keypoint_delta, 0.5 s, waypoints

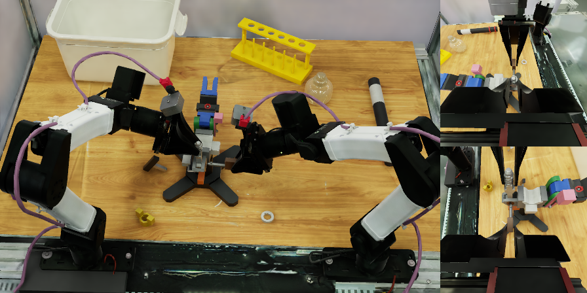R 36 1078 856, -88 46 12, 13 -2 99, 12. L -55 1025 867, 96 26 -11, -11 -1 -99, 16. Camera 1199, 0 77 64, 100 0 0

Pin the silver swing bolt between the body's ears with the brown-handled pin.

R500500500502500512499500488 L501502500501502518498502485
